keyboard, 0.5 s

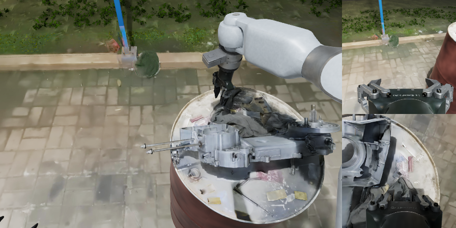R 181 694 565, 0 100 0, -39 0 92, 35. L -413 695 143, 16 59 79, 98 -2 -19, 102. Camera 834, 0 81 58, 100 0 0

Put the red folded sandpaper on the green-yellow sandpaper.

R> a40 f43 w11 q1 x1
